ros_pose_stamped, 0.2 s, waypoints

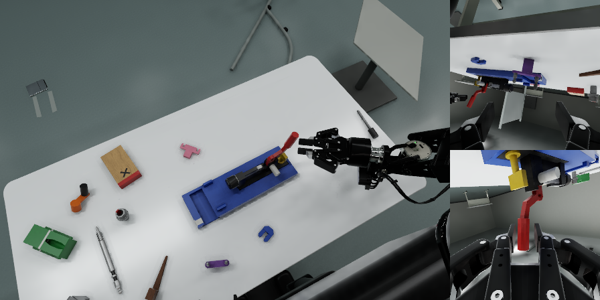R 369 -186 131, 62 76 -18, -74 65 18, 29. L 143 183 95, 79 -37 -48, 33 93 -17, 79. Camera 136 167 847, 40 -20 -89, -45 -89 0
right_pose: {position: {x: 0.3686, y: -0.1855, z: 0.1310}, orientation: {x: -0.265, y: 0.720, z: 0.327, w: 0.552}}
right_gripper: {position: 0.0291}
left_pose: {position: {x: 0.1432, y: 0.1825, z: 0.0945}, orientation: {x: 0.104, y: 0.854, z: -0.159, w: 0.484}}
left_gripper: {position: 0.0793}

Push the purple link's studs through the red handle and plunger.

right_pose: {position: {x: 0.3686, y: -0.1855, z: 0.1310}, orientation: {x: -0.265, y: 0.721, z: 0.327, w: 0.551}}
right_gripper: {position: 0.0297}
left_pose: {position: {x: 0.1440, y: 0.1770, z: 0.0777}, orientation: {x: 0.148, y: 0.861, z: -0.100, w: 0.477}}
left_gripper: {position: 0.0796}
